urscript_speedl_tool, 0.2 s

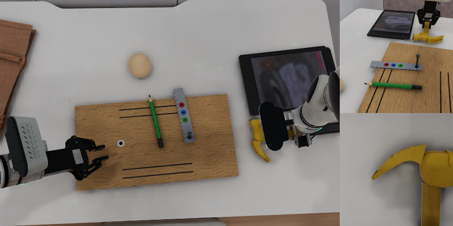R 349 831 175, 20 98 4, -13 -1 99, 23. L -121 733 105, 72 64 26, 34 0 -94, 20. Camera 853, 4 97 26, 100 -4 0

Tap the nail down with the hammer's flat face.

speedl(in_tool([0.003, -0.002, 0.006, 0.00, 0.00, 0.00]), a=5) # right
rq_move(200) # right
speedl(in_tool([0.000, 0.000, 0.000, 0.00, 0.00, 0.00]), a=5) # left
rq_move(171) # left
